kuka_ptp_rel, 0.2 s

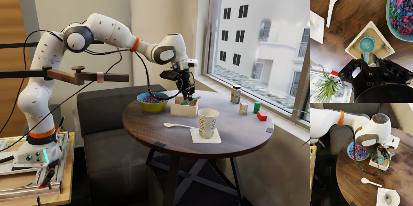R joints -4 24 5 -92 -8 130 -12, 737 -4 74, 25 -7 -97, -26 96 -13, 36. Camera 272 -1163 548, 22 90 -38, 97 -24 0

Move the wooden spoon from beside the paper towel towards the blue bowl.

PTP_REL {A1 -1.37, A2 -2.28, A3 -2.57, A4 -0.85, A5 3.03, A6 -4.61, A7 3.82}
GRIP(35.7)
